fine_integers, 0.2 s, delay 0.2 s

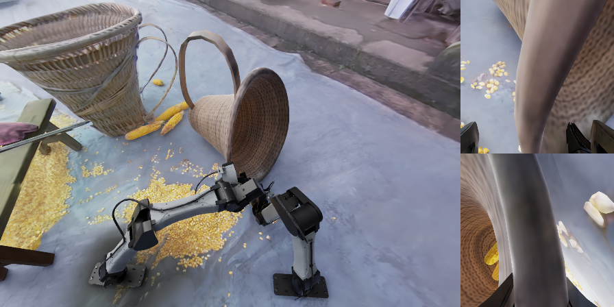R 434 -154 47, 92 21 -34, -40 33 -86, 25. L 347 -66 217, 87 11 -47, 26 -93 27, 76. Camera -86 -66 900, 63 1 -77, 5 -100 2
43373,-15435,4691,-12542,15224,-6162,2504,34677,-6554,21653,25591,5664,15585,7580

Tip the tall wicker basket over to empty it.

43851,-15525,4404,-13453,14872,-7178,0,35665,-6487,20887,25734,6022,15586,6111
